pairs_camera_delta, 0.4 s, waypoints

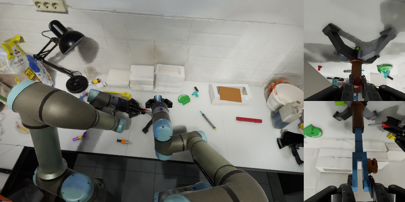R 32 -14 959, -4 -43 90, -100 2 -4, 29. L -54 62 1075, 86 28 43, -5 -79 62, 14. Camera 1053, 2 -56 -83

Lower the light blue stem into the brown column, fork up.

R: position x=+0 y=+3 z=+4 rotation rx=-0.1 ry=+0.0 rz=+0.1 grip=-29 | L: rotation rx=+0.0 ry=-0.1 rz=+0.0 grip=-14
